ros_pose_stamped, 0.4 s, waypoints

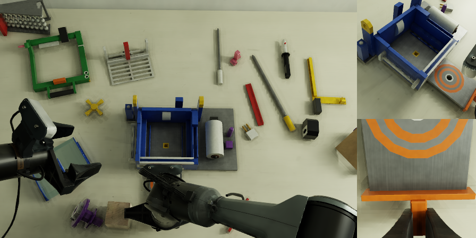R 138 0 32, 0 0 -100, 1 -100 0, 12. L 235 162 200, 39 -68 -62, -77 -61 18, 98. Camera 3 2 849, 42 -3 -91, 0 -100 4
right_pose: {position: {x: 0.1376, y: -0.0003, z: 0.0318}, orientation: {x: -1.000, y: -0.006, z: 0.001, w: 0.002}}
right_gripper: {position: 0.0119}
left_pose: {position: {x: 0.2345, y: 0.1624, z: 0.2004}, orientation: {x: 0.826, y: -0.358, z: 0.349, w: 0.260}}
left_gripper: {position: 0.0984}

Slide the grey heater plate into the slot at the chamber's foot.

right_pose: {position: {x: 0.1525, y: 0.0012, z: 0.0312}, orientation: {x: -1.000, y: -0.004, z: 0.004, w: -0.005}}
right_gripper: {position: 0.0068}
left_pose: {position: {x: 0.2338, y: 0.1623, z: 0.1996}, orientation: {x: 0.826, y: -0.358, z: 0.349, w: 0.259}}
left_gripper: {position: 0.0998}
